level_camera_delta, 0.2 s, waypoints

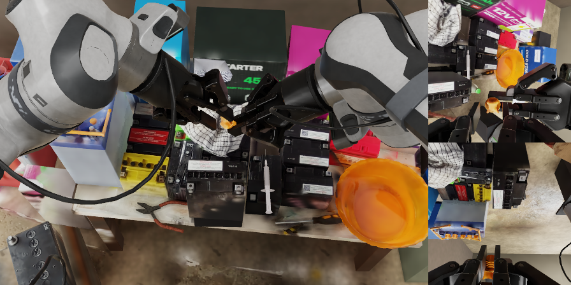R 34 683 421, -74 67 1, -1 0 -100, 14. L 3 657 421, 65 76 0, 76 -65 3, 33. Camera 1049, -1 87 49, 100 1 0

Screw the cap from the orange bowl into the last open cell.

R500500500500500500486 L503502502500499500501
